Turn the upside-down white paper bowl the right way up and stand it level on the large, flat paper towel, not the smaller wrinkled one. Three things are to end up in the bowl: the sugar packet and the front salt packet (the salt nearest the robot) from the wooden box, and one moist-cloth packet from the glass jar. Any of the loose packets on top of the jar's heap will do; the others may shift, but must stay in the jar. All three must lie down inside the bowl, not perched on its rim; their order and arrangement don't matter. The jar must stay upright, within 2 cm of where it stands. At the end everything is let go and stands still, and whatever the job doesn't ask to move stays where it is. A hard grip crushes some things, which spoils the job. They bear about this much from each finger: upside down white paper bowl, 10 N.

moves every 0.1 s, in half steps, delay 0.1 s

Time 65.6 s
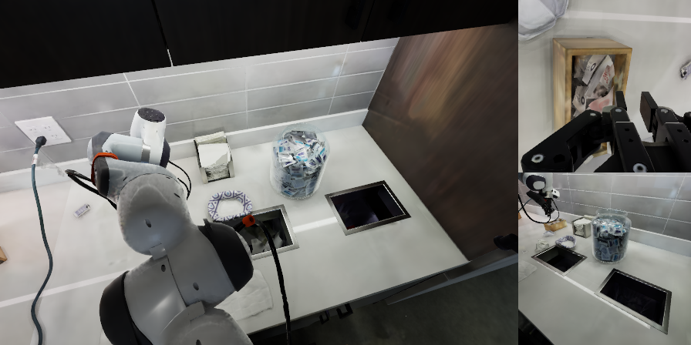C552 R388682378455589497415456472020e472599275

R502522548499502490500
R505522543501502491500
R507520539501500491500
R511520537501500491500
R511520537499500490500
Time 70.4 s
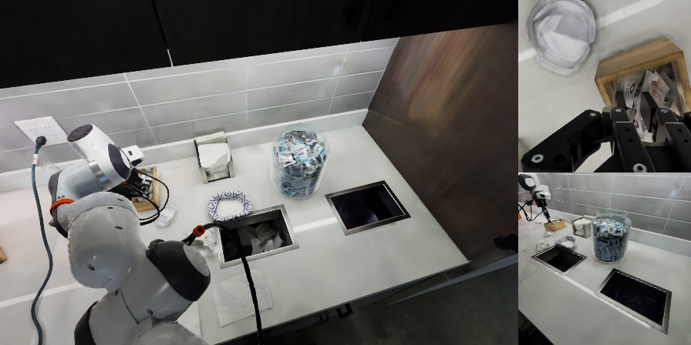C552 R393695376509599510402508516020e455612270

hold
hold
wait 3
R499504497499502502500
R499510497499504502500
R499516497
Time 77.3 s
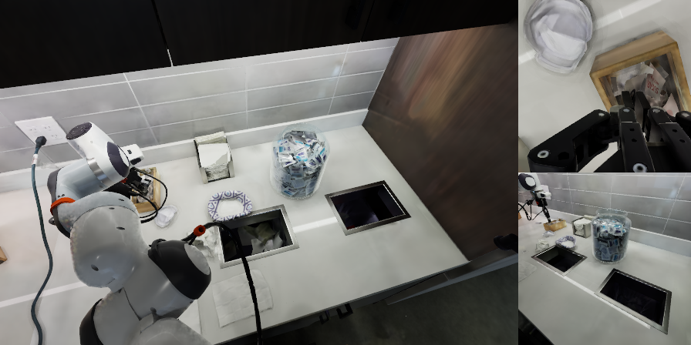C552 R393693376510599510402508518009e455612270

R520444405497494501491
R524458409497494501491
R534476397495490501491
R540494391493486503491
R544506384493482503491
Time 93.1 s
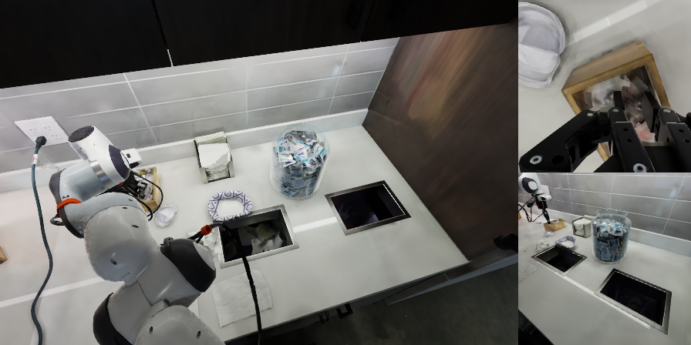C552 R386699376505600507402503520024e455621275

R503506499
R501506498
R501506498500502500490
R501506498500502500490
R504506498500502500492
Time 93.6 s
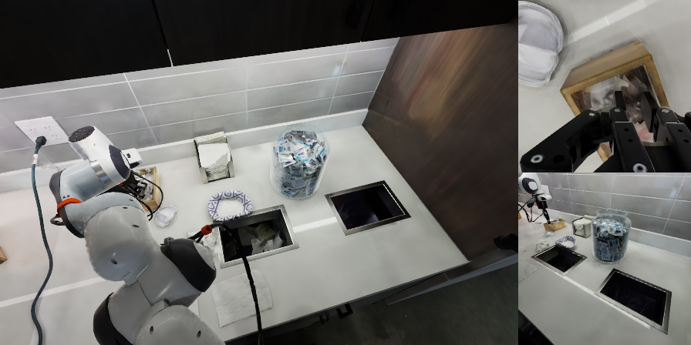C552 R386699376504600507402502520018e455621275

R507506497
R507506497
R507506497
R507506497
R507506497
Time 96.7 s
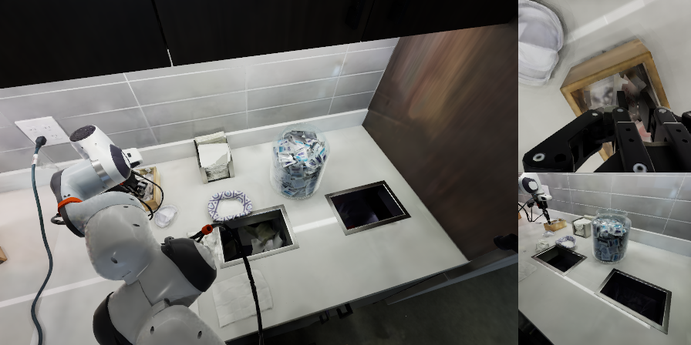C552 R386698377504600507402502520018e456620275

R500482500
R500492500
hold
R502504501
R502506501
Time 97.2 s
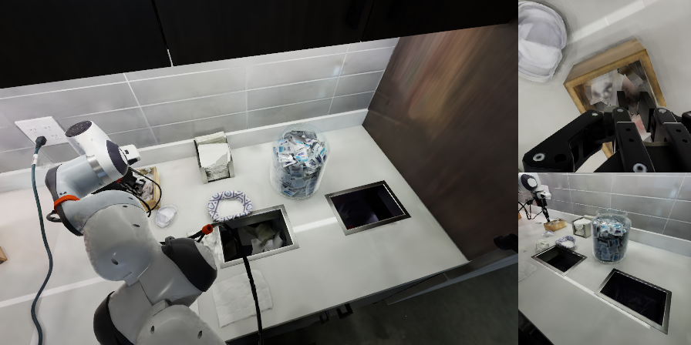C552 R386695376504600506402503520018e456621275

R500506500
R500506500
R500506500
R500506500
R497504501
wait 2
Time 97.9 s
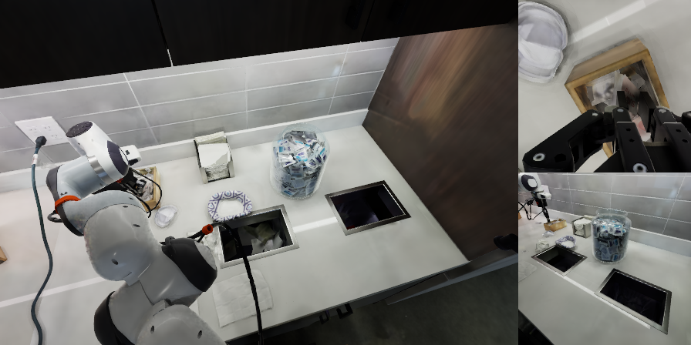C552 R387695376504600506402503521017e456620275

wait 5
R503476483
R507454462
R517446433499496502500
R530444406496492500500
R536456405494490499500
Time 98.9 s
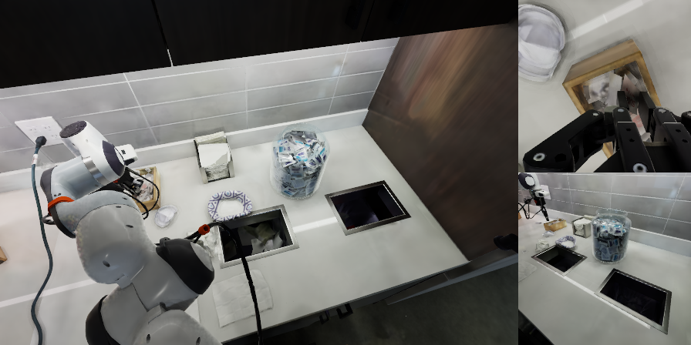C552 R385690374504600509402502520017e456613271

R548474393493486500500
R554490386493480500500
R562502376493476500500
R554504395493480500500
R552502389493478500500
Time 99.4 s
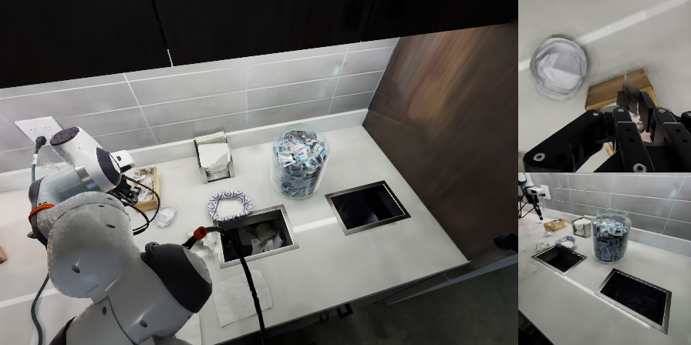C552 R390688360504600508401503513017e459596262

R552500386493476500500
R552500378495472501500
R544500396495478501500
R545498390495476501500
R547498386495476501500
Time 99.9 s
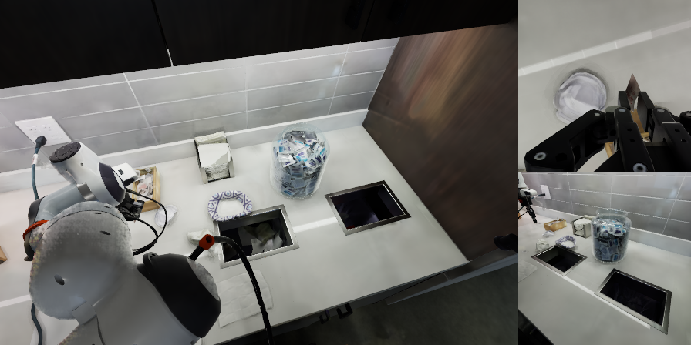C552 R396688347504600506400504504014e465585254

R550500378495472504500
R541498396495476504500
R500500500500500500500
R500500500500500500500
R497504510
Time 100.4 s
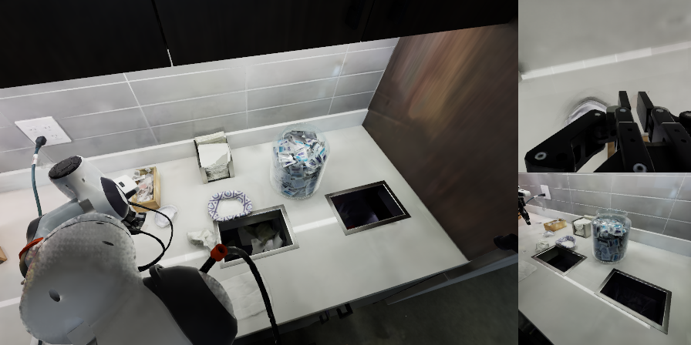C552 R399688339502600505400503497014e470578249

R499510497
R500508493
R500504493
R500502493
R500502493
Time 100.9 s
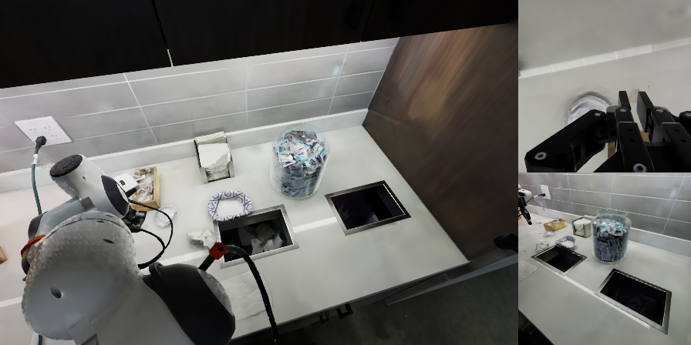C552 R399689339503600505400503497014e469580250

R492522502497508501505
R486544512496518500505
R481562524495526501508
R474574531493530503500
R476556525494524506500
R471550525496524507505
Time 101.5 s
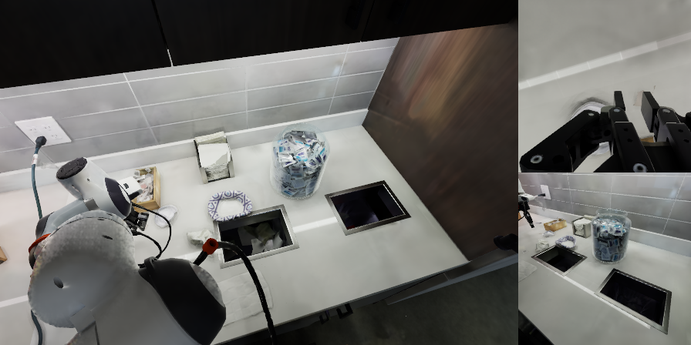C552 R398698342505600503401505510023e465584254

R471542522495522509505
R470538519495522509505
R475528515495516509500
R476526513496514507505
R477522512496514507505
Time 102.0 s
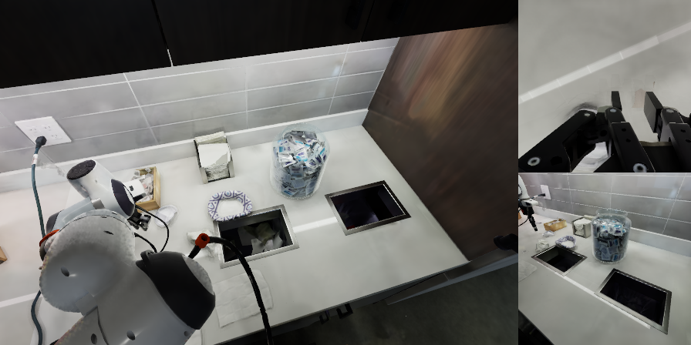C552 R396704346504600502402504520029e461590258

R478520510496514507500
R479520508496512507500
R481520508496512507500
R483520506496512507500
R483518506496512507500
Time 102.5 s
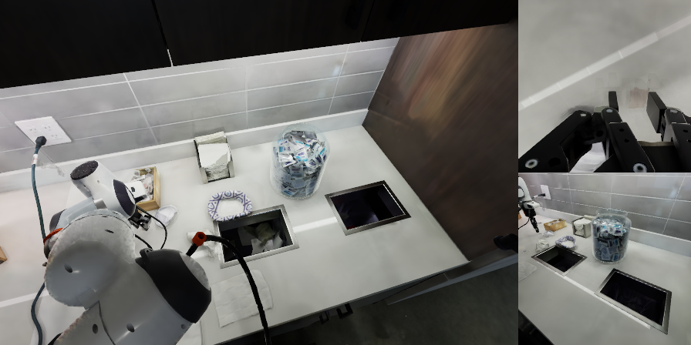C552 R394708347504600501404504526033e459593259

R484514504496508507500
R485508502496506507500
R486504501496504507500
R487502499496504507500
R488500497496504507500
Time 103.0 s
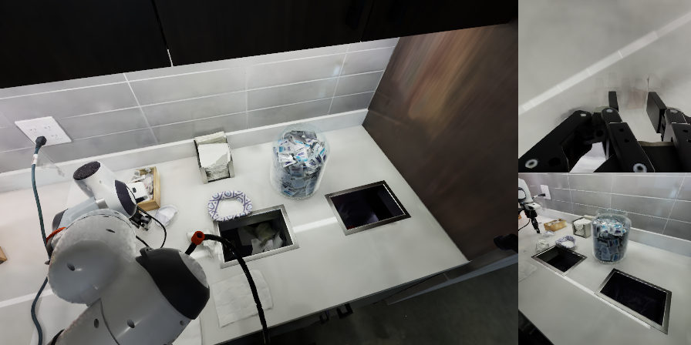C552 R394709348504600501404503528033e458595260

R489500496496504507500
R492500498497502505500
R494500499
hold
hold
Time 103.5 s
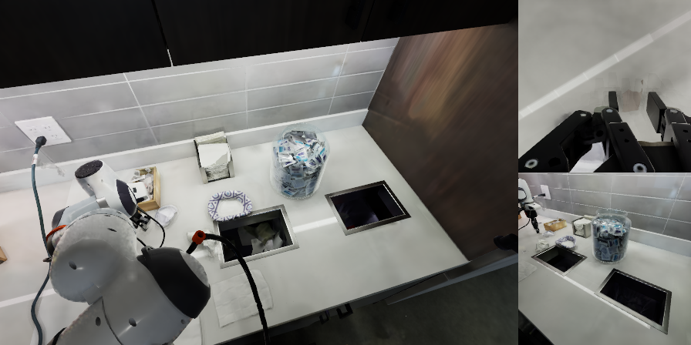C552 R392709348501600499405501531033e458595261

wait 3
R502508504500502500500
R503514507500506500500
R502516508500506500500
R503518511502508501500
R500518512502508501500
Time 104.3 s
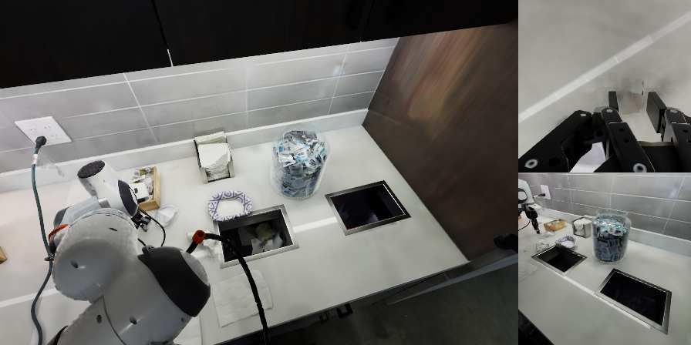C552 R392711348501600499405501532033e458596262

R499516509503508499500
R499514506503506499500
R498510503503506499500
R498510503503506499500
R499508502503506499500
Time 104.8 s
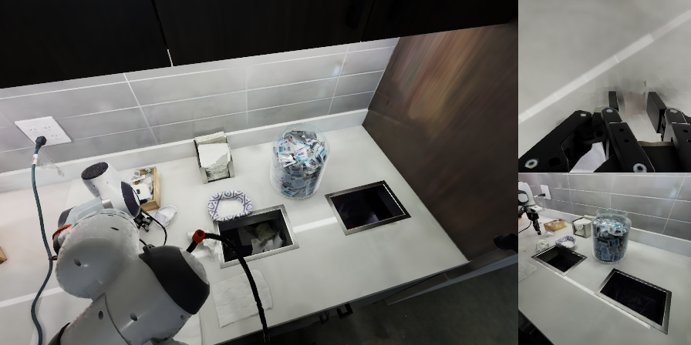C552 R392713349500600499405501533033e458598262

R499508502503506499500
R499508502503506499500
R499508502503506499500
R499508502
R500508500
R501508498
R501508498
R503508499
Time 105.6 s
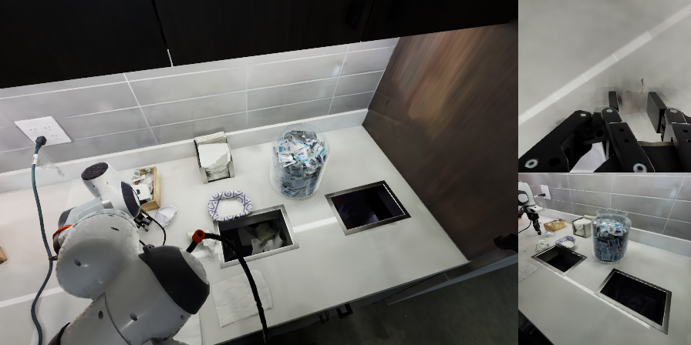C552 R392713350500600500406500535033e457598262

R504508498
R504508498
R504508498
R504508498
R504508498501500498483
R504508498501500498483
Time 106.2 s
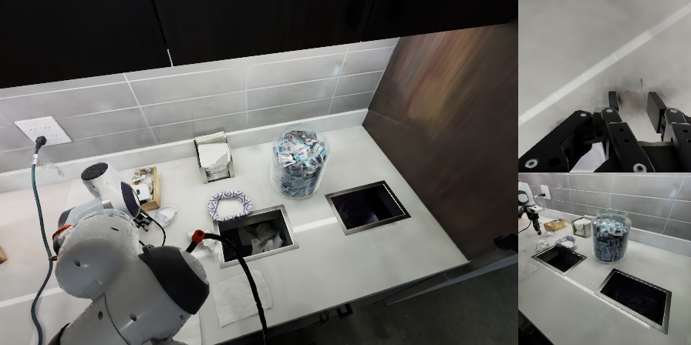C552 R392713350500600500407500535031e457598262

R504508498499498497485
R505502496498498499494
R505502496
R505502496
R505504496
R505502496
R505502496
R505502496
R505504496
R505502496
R505502496
R505502496
R505502496
R505502496
R505502496
R505502496
R505502496
R505502496
R505502496
R505502496
R505502496
R505502496
R505494496
R505484496
R505476496
R505468496
R505468496
R505468496
R505468496
R505468496
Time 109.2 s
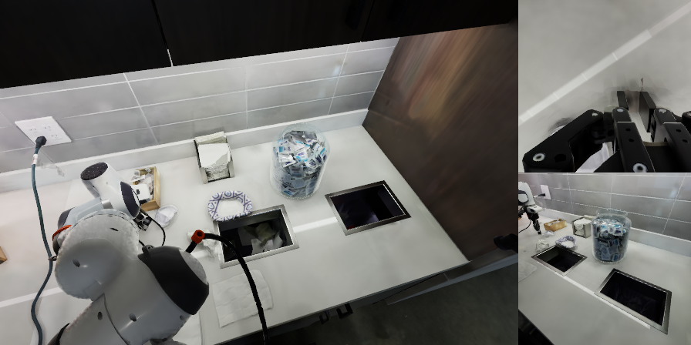C552 R392713350500600500407500536018e458597262

R504468498
R502472501
R503480502
R503492502
R505502503
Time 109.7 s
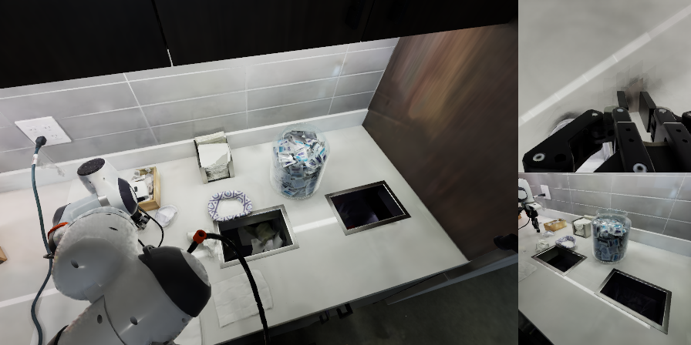C552 R392708349500600499406500535018e458596261

R504508500
R504508500
R503508499
R502506501
R499506502
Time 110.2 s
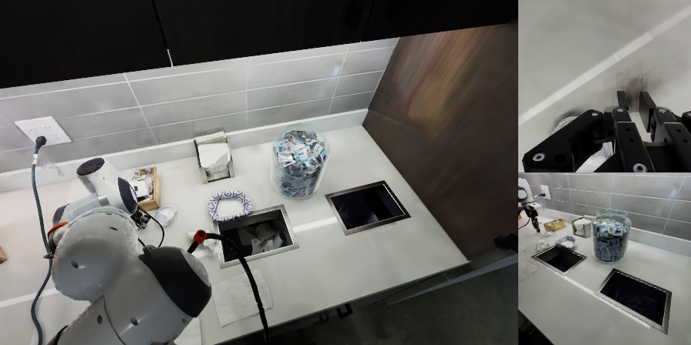C552 R393709349501600499406501535018e459595261

R499504502
R498502503
R498502503
R498502503
R505486484
R512470465
R522458441
R529446420
R539446404502494501500
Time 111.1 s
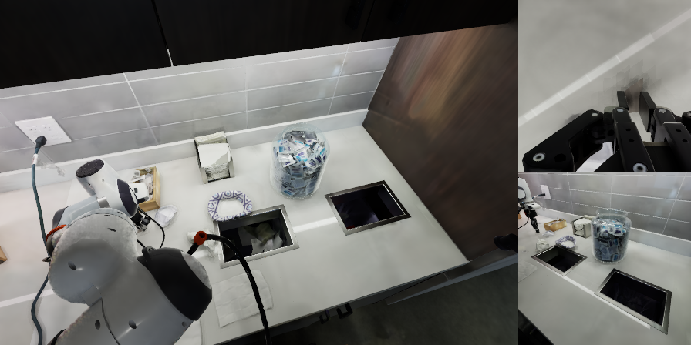C552 R394707345501600499406501533018e461591258

R545450394502486501500
R544460403502484501500
R546468399501482503500
R546472399501478503500
R546476404501478503500
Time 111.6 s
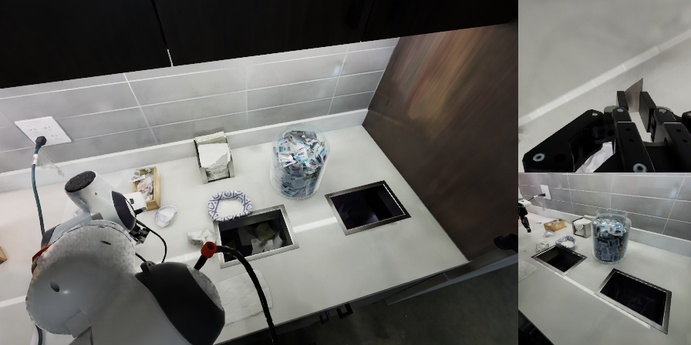C552 R400701330502600500403502524018e468580249

R546476399501476503500
R545474394500474504500
R542474399500476504500
R543472397500476504500
R546470397500474504500
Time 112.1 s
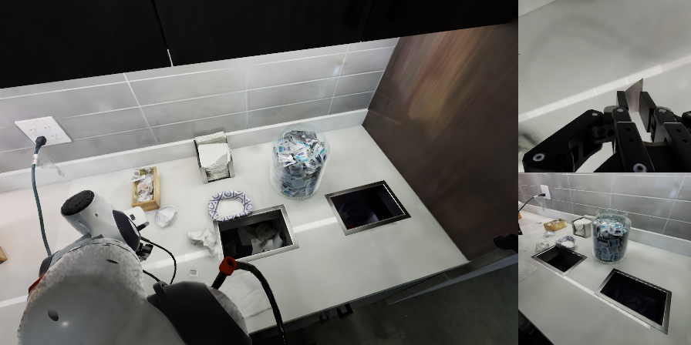C552 R407699315502600500401502510018e477572242

R542472402500476504500
R544474400500474504500
R544476400501474505500
R539478407501476505500
R540486405502482504500
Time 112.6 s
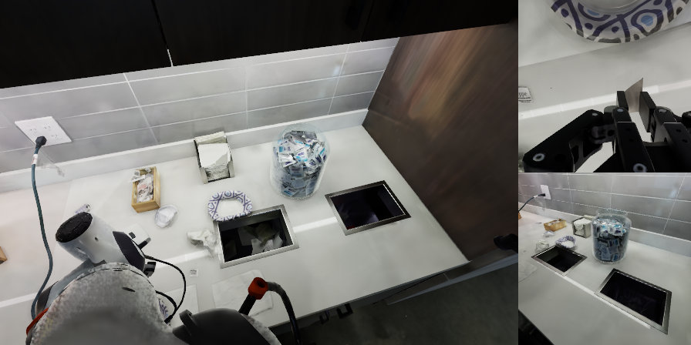C552 R413697299502600499400502495018e487566234

R541492404502486504500
R536496412502490504500
R536504412501496505500
R532508419
R528510426
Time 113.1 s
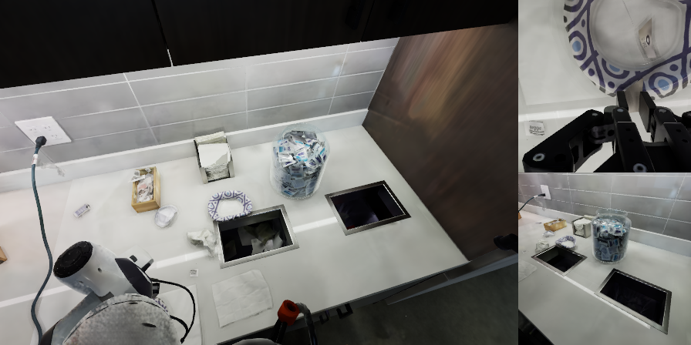C552 R419699284502600499401502487018e495563228

R522518441
R514522457
R511522469
R507516481
R503514488
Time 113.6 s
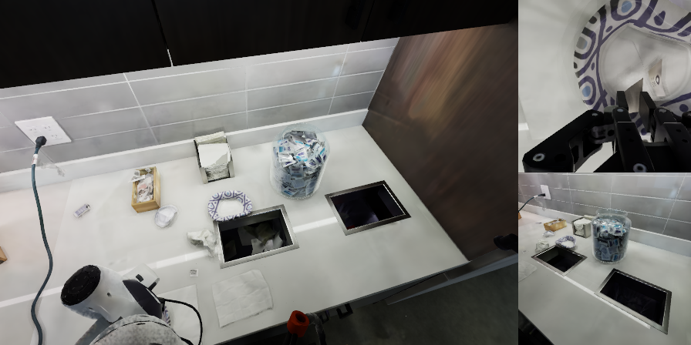C552 R423704276501600499401501487018e497563226

R498514492
R495516492
R495518492
R494520494
R494522494
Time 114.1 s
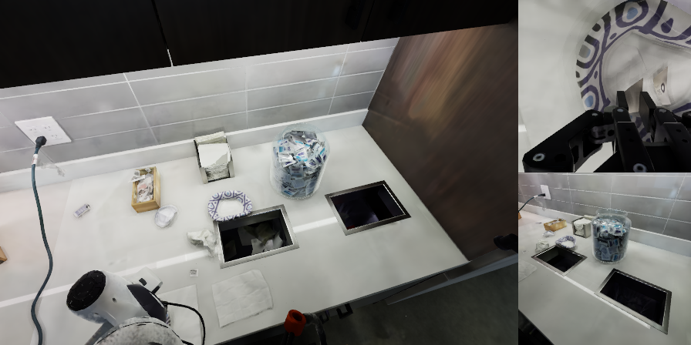C552 R423706275500600499401500487018e496563227

R494516494
R494510494
R493504496
R493502496
R493500496
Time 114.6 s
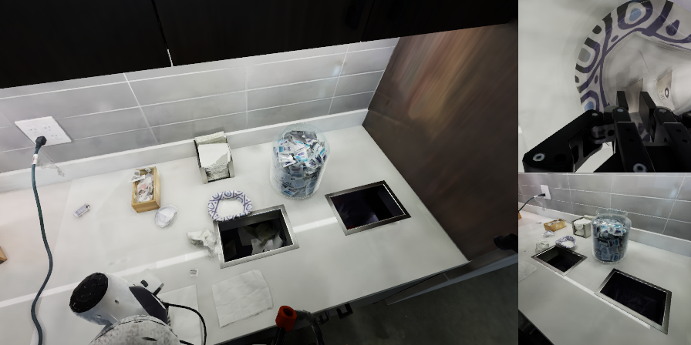C552 R423708275501600499401500487018e495563228

R493500496
R496500495
R499502497
hold
hold
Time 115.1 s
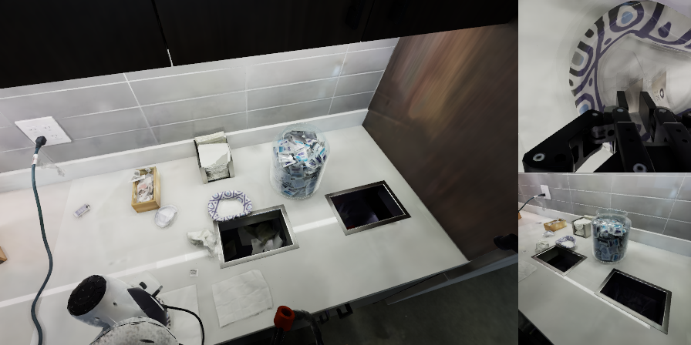C552 R423708274500600500401500489018e495563227

hold
hold
hold
R499498502500500500509
R499498502500500500509
R499498502500500500508
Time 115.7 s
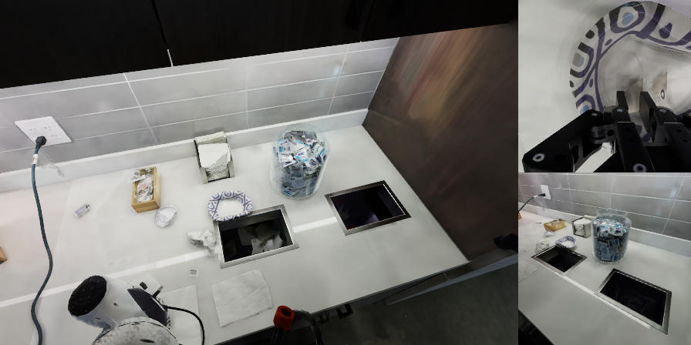C552 R423708274500600500401500489026e495563227

hold
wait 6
R501464505
R505428508
R514396515
R524376522
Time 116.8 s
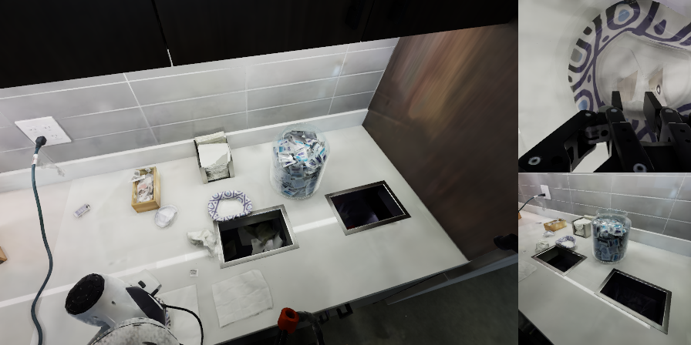C552 R422703275500600500401499489027e499563225

R550376541501498498491
R573384558499498497491
R595398575499496497486
R606406584499496497492
R600420579499494497484
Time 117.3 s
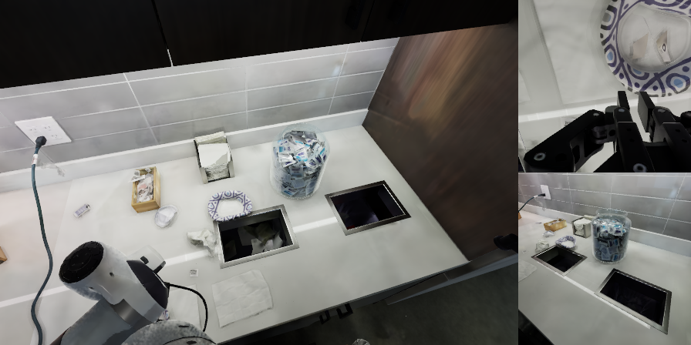C552 R432684287499600501400499491010e513562218

R588432567498494499490
R575440557497494498492
R553458536498494496500
R554462539499500502500
R559462542500506504500
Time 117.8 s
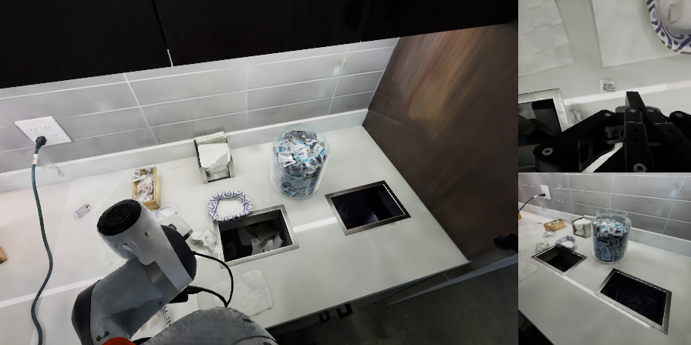C552 R445674298498600501400498493000e520563214

R567462547500510507500
R577460551502516513500
R580460550501520517500
R572464543503520518500
R570466542504522521500
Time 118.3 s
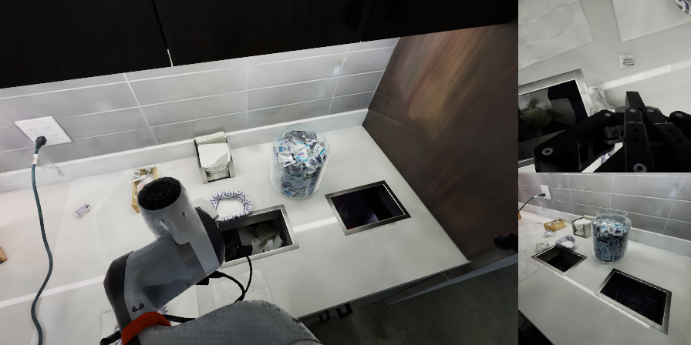C552 R458668309491600504401491506000e525564211

R565468544504524524500
R556474538503524525500
R558474539502524527500
R560474540504526528500
R555476537503524525500
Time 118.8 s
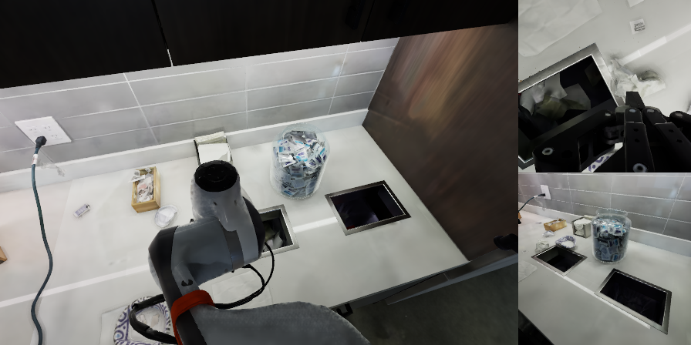C552 R471662319481598510405479524000e530565207

R555474540505524526500
R555472545505526526500
R551472543505524526500
R556470547505524526500
R560468552505526526500
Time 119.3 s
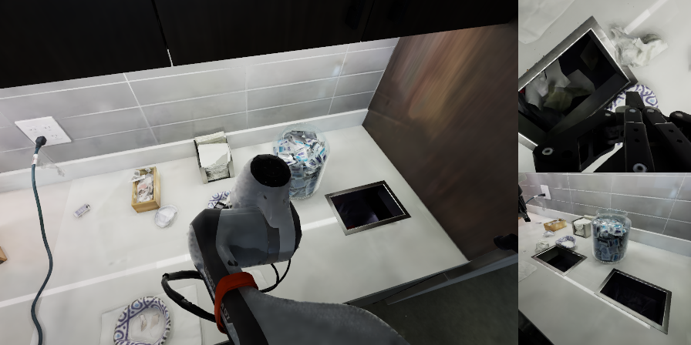C552 R483658327470594517415466541000e532566204

R556468550506524525500
R557468553506526525500
R560468555506526525500
R555470552506524525500
R559470557506524525500
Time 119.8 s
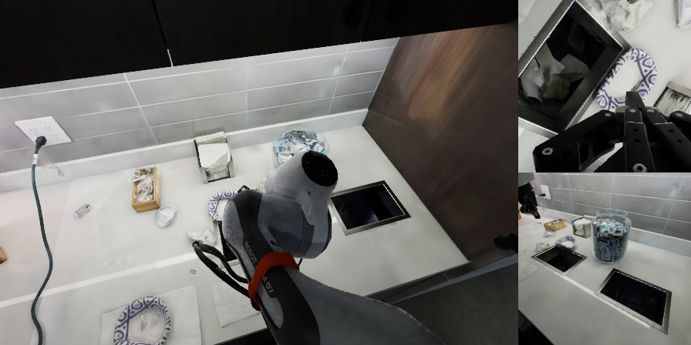C552 R495653336461588527431453554000e534567204

R562470560506526525500
R558472558505524522500
R561472562507526520500
R561472565507528520500
R555476563505526519500
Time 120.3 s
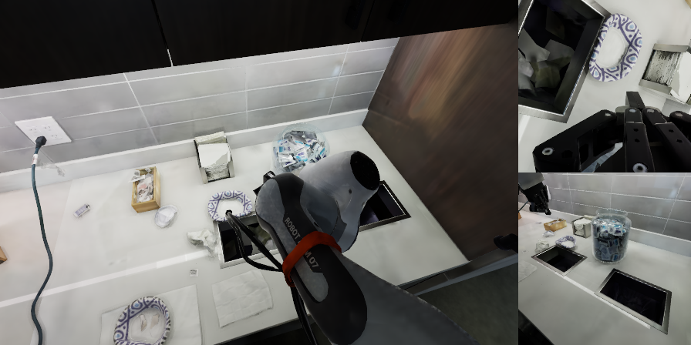C552 R508648345456581538449442564000e536568205

R557476564505526522500
R559474568505528522500
R556474566507526520500
R559472568507526520500
R563472570507528520500
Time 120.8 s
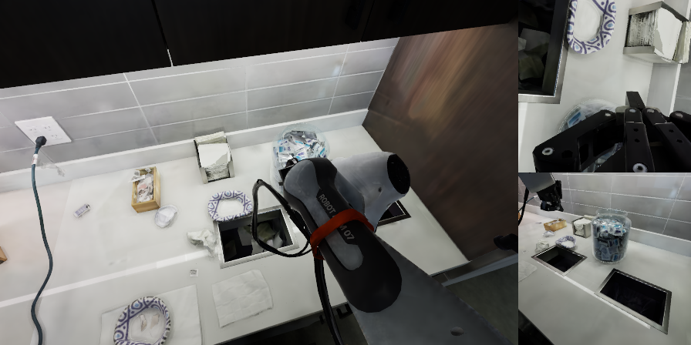C552 R520643355454574549471435570000e537568209

R558474567507526520500
R559476573505526519500
R558478579505526519500
R553480579506524517500
R549484585503520518500
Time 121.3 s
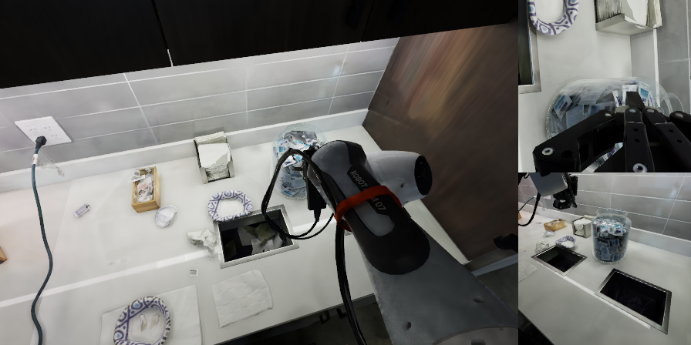C552 R532639366454566559494431572000e537568216

R547486593500518519500
R544486594499514518500
R539484598499512518500
R534480599499512518500
R530476595499512518500
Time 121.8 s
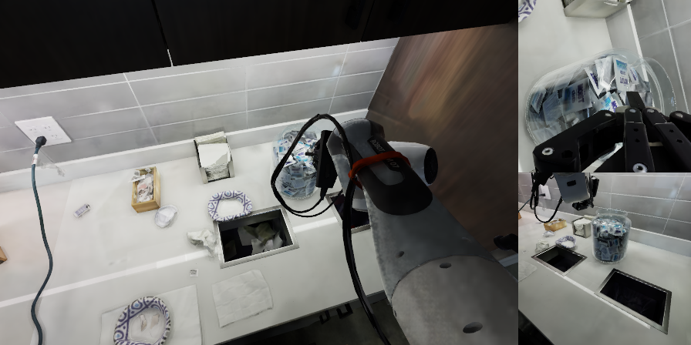C552 R541639381454561564510432572000e537568229

R518478571499508518500
R515482560499506518500
R515488553499504518500
R517492550500504516500
R513494548500502516500
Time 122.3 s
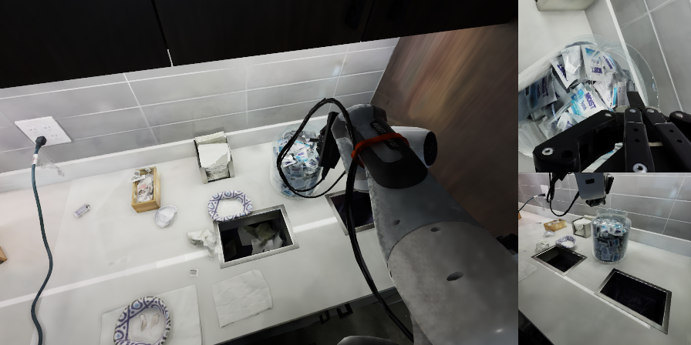C552 R545637391454559566520434573000e540572238

R509496543501502514500
R507496539502502513500
R506496536500502512500
R507496535501502510500
R507496535501502510500
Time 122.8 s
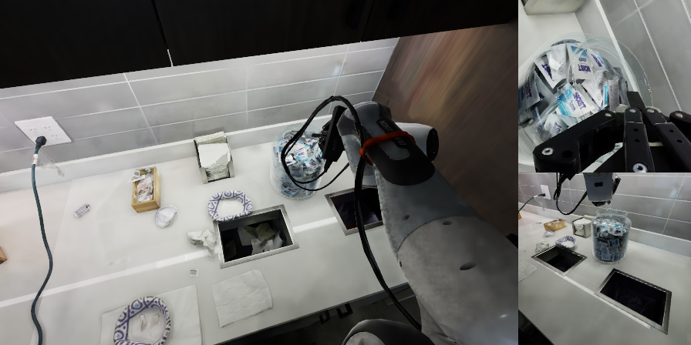C552 R547637396452557567525436573000e545575241

R506496534502502508500
R504496528500502507500
R503498523
R500498519
R500498516
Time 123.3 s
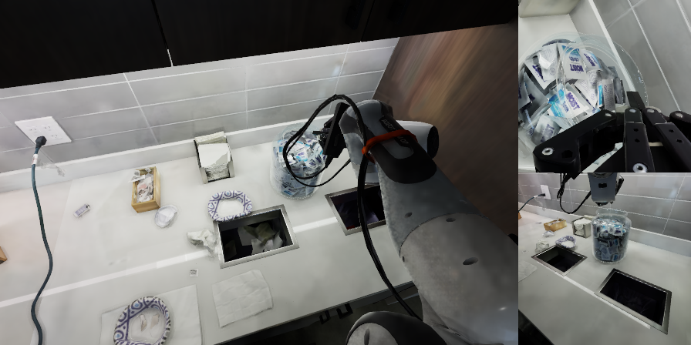C552 R547637398451556567527437572000e547577243

R500498516
R501498514
R501498514
R501500510
R501500505
